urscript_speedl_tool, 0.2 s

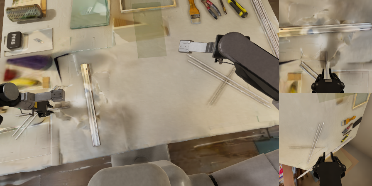R 313 595 352, 35 83 44, 14 -51 85, 22. L -427 780 156, 9 100 2, 17 0 -98, 21. Camera 796, -1 96 29, 100 1 0

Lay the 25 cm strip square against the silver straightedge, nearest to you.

speedl(in_tool([0.000, 0.000, 0.000, 0.00, 0.00, 0.00]), a=5) # right
rq_move(179) # right
speedl(in_tool([-0.001, -0.001, 0.016, 0.00, 0.00, 0.00]), a=5) # left
rq_move(180) # left
